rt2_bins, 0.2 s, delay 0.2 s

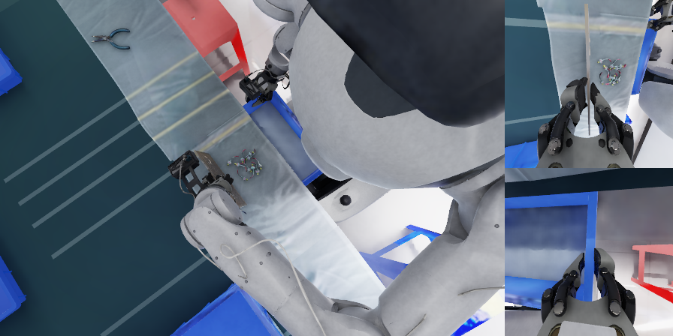R 51 -279 -98, 69 12 -71, 5 -99 -11, 16. L 302 -97 111, -19 -37 -91, -98 -1 21, 3. Camera 283 31 915, -9 -12 -99, -80 60 0

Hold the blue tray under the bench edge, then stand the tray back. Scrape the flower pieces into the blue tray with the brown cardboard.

0 128 128 128 128 128 128 255 128 128 125 128 128 128 255
